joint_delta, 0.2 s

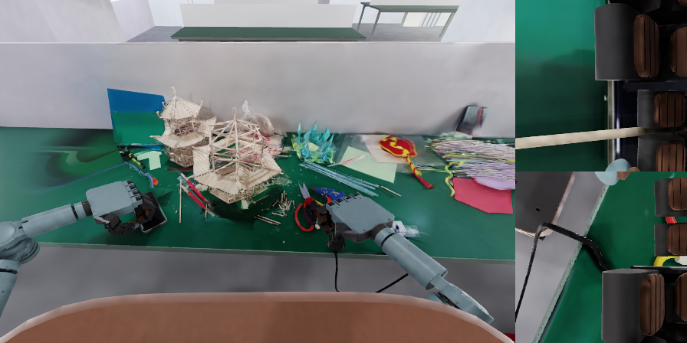R joints 98 -78 35 121 -35 -56 -138, 343 -202 79, -19 4 -98, -98 6 19, 24, tips -73 -78 104, -74 -110 110, -51 -122 109, -14 -82 62, 5 -92 53. L joints -88 -53 -106 89 -111 -66 -98, 416 355 34, -11 7 -99, 86 -48 -13, 6, tips -72 87 95, -66 98 98, -44 110 99, -12 82 61, 8 91 52. Torso joints 24. Base. Camera 57 -2 601, 72 -1 -70, -1 -100 0

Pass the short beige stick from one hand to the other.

R500500500500500500500499t500500500i500500500m500500500r500500500l500500500 L510503497487495494518501t500500500i500500500m500500500r500500500l500500500 B500500500
